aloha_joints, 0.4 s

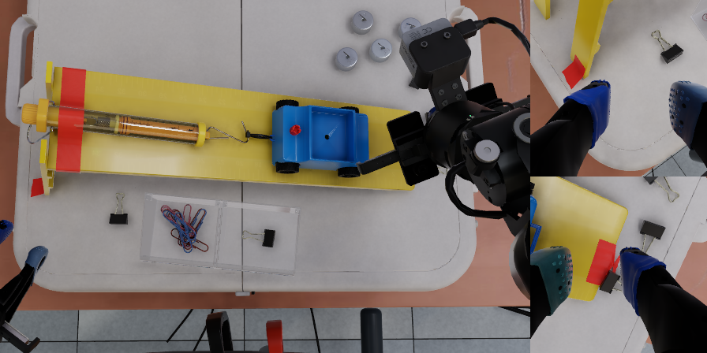R joints 32 35 -43 68 42 2 -44, 344 -176 82, 33 11 -94, 37 -93 3, 26. L joints 19 -46 10 89 -27 -24 -1, 222 217 94, 61 -41 -68, -56 -83 0, 37. Camera 204 -35 638, 16 3 -99, 1 -100 -2
[0.337, -0.796, 0.179, 1.559, -0.475, -0.415, -0.011, 0.37, 0.554, 0.617, -0.759, 1.195, 0.739, 0.038, -0.769, 0.27]

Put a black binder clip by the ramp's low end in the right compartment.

[0.337, -0.796, 0.179, 1.559, -0.475, -0.415, -0.011, 0.37, 0.598, 0.551, -0.691, 0.965, 0.759, -0.021, -0.662, 0.42]
